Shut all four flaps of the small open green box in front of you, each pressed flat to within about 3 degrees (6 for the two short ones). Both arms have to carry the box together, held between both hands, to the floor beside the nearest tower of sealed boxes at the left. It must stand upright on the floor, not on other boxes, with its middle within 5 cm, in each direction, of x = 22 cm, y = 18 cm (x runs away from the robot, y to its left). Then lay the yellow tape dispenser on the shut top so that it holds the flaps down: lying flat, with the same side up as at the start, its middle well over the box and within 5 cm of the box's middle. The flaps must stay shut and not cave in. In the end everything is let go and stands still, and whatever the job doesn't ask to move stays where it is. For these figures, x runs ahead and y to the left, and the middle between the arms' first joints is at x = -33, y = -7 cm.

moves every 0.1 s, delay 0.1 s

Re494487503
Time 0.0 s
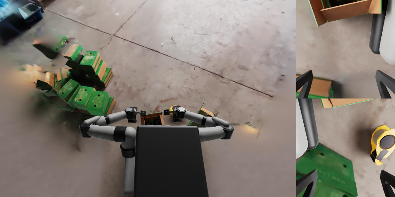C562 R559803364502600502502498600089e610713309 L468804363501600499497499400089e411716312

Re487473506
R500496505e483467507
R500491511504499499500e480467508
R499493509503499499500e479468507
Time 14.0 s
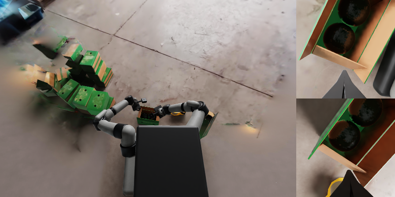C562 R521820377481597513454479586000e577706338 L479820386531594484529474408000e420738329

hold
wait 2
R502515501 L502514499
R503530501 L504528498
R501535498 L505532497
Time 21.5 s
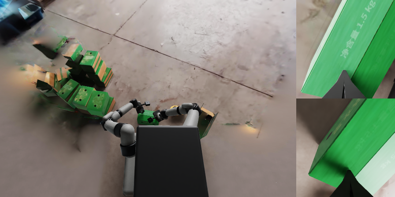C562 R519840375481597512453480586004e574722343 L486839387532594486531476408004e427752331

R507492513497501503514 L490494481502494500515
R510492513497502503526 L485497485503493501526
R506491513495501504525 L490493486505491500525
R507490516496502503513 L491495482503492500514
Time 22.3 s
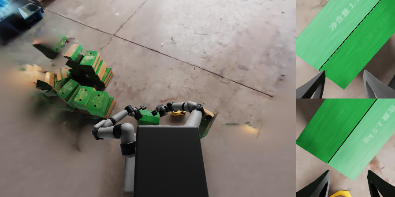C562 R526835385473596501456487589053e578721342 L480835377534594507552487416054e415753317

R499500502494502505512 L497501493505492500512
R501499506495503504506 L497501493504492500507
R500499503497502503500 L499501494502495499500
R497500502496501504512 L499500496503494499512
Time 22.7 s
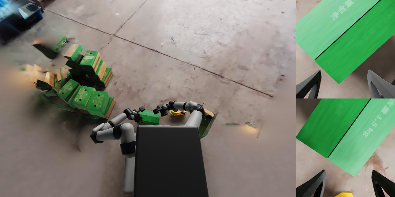C562 R527836386469595494457492590065e579723342 L479836374533593516561492421065e413756311

R497500503494502505512 L499499497505492500512
R499500505494503505506 L499501494505491500506
R498500502493502506512 L499502495506489499512
R498501501491502506512 L499502497508487499512
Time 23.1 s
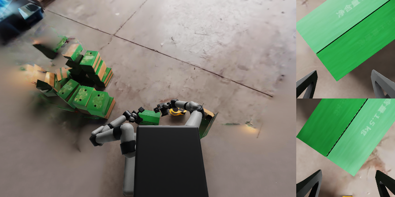C562 R528836386464593488459496591078e579725342 L478835373530592526570497429079e412758307

R498500501495503504507 L501502496504493499507
R496500500499502502500 L502502496
R493499499
R493499500 L500498501
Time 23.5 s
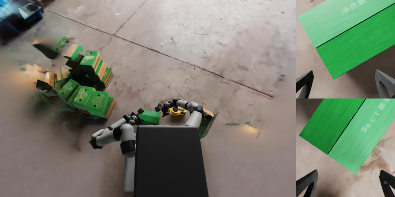C562 R529836387462591483460500592087e580727342 L478837372528590533576500435087e412760303

R493499499 L500498501
R494499499 L500498501
R494499499 L501498502
R496500500 L501498501
R498499501
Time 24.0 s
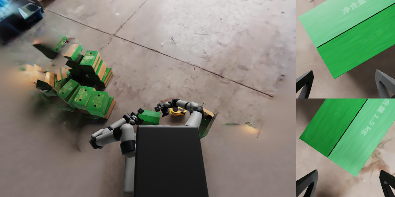C562 R528836386461590483460500592087e580727342 L477837372528590533576500435087e412760303

hold
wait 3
Re487493505
Re474487508
R501500502e467486509
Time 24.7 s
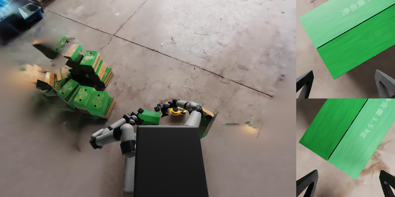C562 R528837385460590482462502592087e577726343 L478836372529590533576500435087e412760303

R498496507e471488507
R498495508
R500495511
R502495510
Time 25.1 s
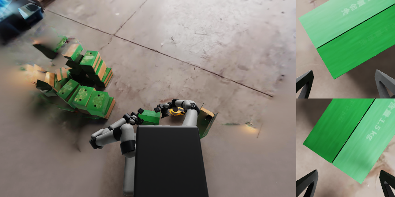C562 R527837385460590482461501592087e571724345 L478836372529590533576500435087e412760303

R502498505
R502500502
R501500501
hold
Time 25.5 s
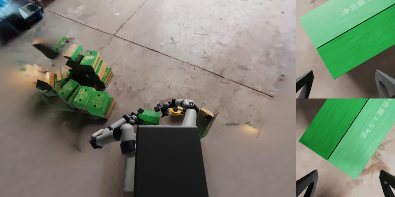C562 R527836386460590483461500592087e569723345 L478836372529590533576500435087e412760303

hold
hold
hold
hold
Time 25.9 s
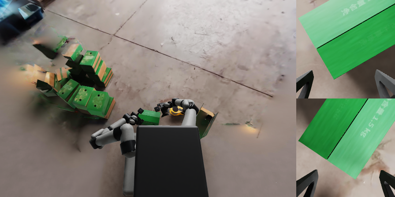C562 R527836386460590483461500592087e568723345 L478836372529590533576500435087e412760303

hold
R499510500 L498511502
R498520500500502500500 L496521504500501500500
R498525497499502500495 L495526502500501501495
R496524494498500501495 L500523498499500500495
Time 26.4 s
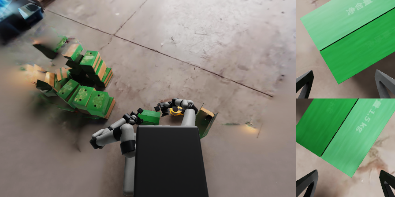C562 R527841387460590484463500593086e568726345 L476841374528590534575501434086e413762303

R498518498499499500495e504519499 L503519498
R497509499e506511499 L501513497
R501509496499501500495 L501511497499501500495
R504511495499500500492 L501512498500501500495e505513493
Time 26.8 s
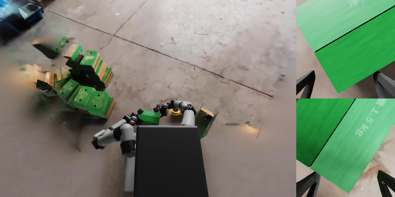C562 R525845388459590484462499593079e567732346 L477845374529589534575500434080e415765303

R501511495499500500493 L500513497500500501492e506514492
R502508498 L501512495499499500495
R500506499 L500509497
R500507499 L498509498
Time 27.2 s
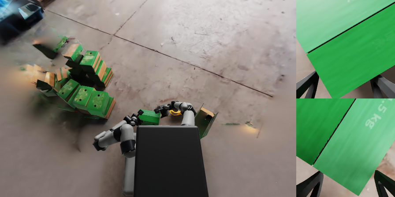C562 R527849387460590484463500593072e568734345 L477848374530589534575500434072e416767301

R498507498 L499509498
R497506498 L500509498
R497504499 L500508498e505510494
R497502500 L501506498e505510494
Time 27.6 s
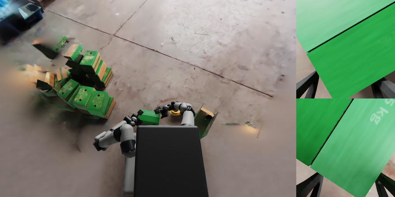C562 R528851387460590484463500593072e567736345 L477850374529589534576500435072e416768301

R498500500 L501505496
R498500499500500500495 L502502497499501501495
R498500500500500500495 L502502498499501501495
R498500500500500501492 L501502499500500500492
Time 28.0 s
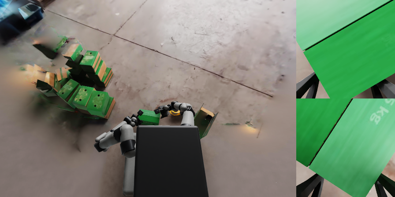C562 R528851387460590484463500593067e567737345 L476851374529590534576500435067e417770300

R498500499500500501492 L501502498500500500492
R500501498499500500492 L499501499500500501492
R500501499499500500492 L499500500500500501492
R500500500500500500492 L499500501500500500492
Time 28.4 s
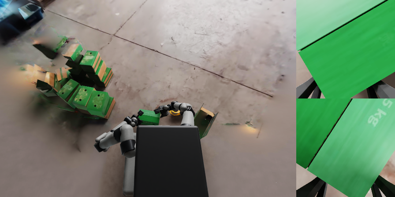C562 R527851387459590484463500593056e567737345 L477851373529590533575500434056e417770300

R501500499500500500492 L500500501500500500492
R501500500500500500492 L499500501500500500492
R500500500500500500492 L499500501500500500495
R500500500500500500492 L499500501500500500495
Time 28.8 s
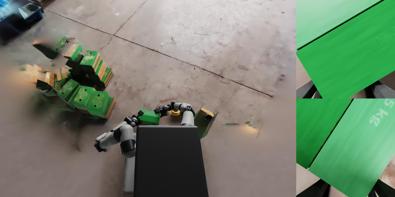C562 R527851387460590484463500593046e567737345 L477852373529590533575499434052e417770300

R500500500500500500495 L500500500500500500506
R500500500500500500492
R500500500500500500492
R500500500500500500495
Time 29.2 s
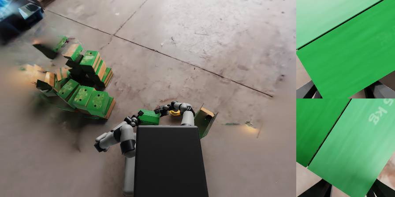C562 R528851387460590484463500593040e567737345 L477852373529590533575500434051e417770300

R499500499500500500492
R499500499500500500495
R499500499499499500495
R498500499499499500492
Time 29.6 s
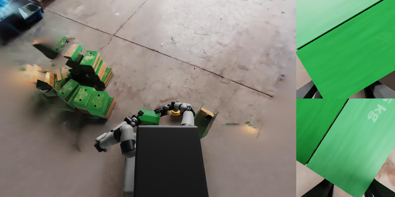C562 R528851387460590484463500593037e567737345 L477852373529590533575500434051e417770300

R498500498500500500495
R498500498500500501492
R498500498499499501495
R498500498499499501495
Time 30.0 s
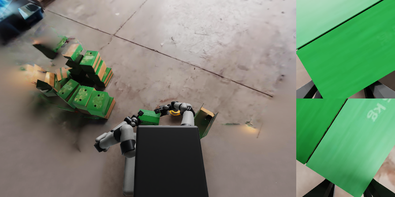C562 R528851388460590484463500593035e567737345 L477852373529590533575500434050e417770300

R498500498500500500506
R498500498
R498500499
R497500499
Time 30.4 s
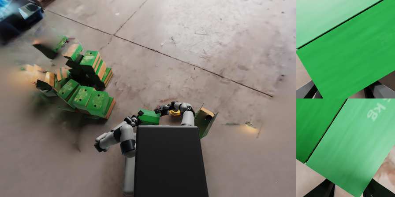C562 R528851388460591484463500593034e567737345 L477852373529590533575500434050e417770300

R498500499
R498500499
R498500499
R498500499
R496500498 L502499501
R495500498 L503499501
R494500498 L504499501
R492500498 L506499501
R491500497 L507498503
